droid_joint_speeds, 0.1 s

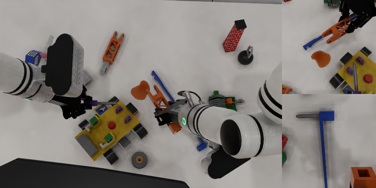R joints 91 88 -33 110 -6 -44 155, 332 -103 80, 43 26 -87, -47 88 3, 27. L joints -70 -70 -10 -92 81 -28 37, 338 78 127, 12 -38 -92, -99 5 -15, 12. Camera 97 -34 756, 38 -2 -93, -4 -100 0

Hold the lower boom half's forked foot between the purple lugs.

[0.20, -0.23, -0.06, -0.12, -0.28, 0.34, -0.10, 0.76, 0.49, -0.27, -0.53, 0.66, -0.50, -0.37, 1.74, 1.00]
